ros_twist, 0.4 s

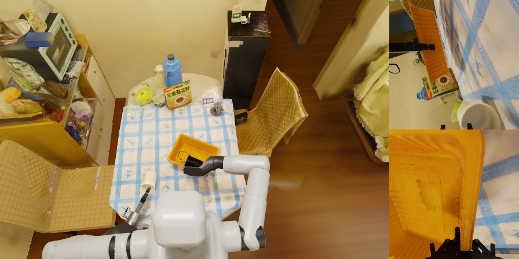R 439 -7 88, 32 15 -94, -87 44 -22, 4. L 314 220 91, 90 -41 -12, 1 31 -95, 36. Camera -94 -47 1373, 53 -2 -85, -7 -100 -3

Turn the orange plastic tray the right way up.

right_twist: {linear: {x: 0.009, y: 0.025, z: -0.070}, angular: {x: -0.17, y: -0.11, z: 0.08}}
right_gripper: {position: 0.000}
left_twist: {linear: {x: -0.009, y: 0.009, z: -0.009}, angular: {x: -0.01, y: -0.01, z: 0.01}}
left_gripper: {position: 0.035}
